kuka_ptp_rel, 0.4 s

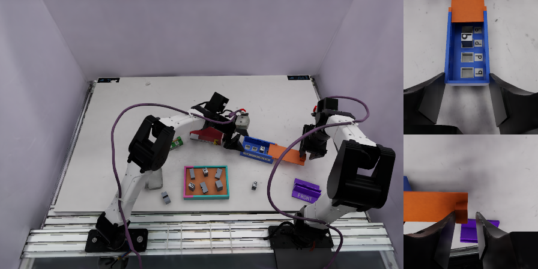R joints -15 89 59 -45 0 3, 278 -377 72, 24 -7 -97, -31 -95 -1, 31. L joints -39 140 108 -19 59 49, 349 -155 58, -30 -87 -40, -94 34 -3, 66. Camera -172 7 881, 56 1 -83, -2 -100 -2

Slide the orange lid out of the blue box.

R: PTP_REL {A1 -0.85, A2 0.00, A3 -0.19, A4 0.16, A5 -0.21, A6 -0.84}
R: GRIP(30.1)
L: GRIP(25.3)
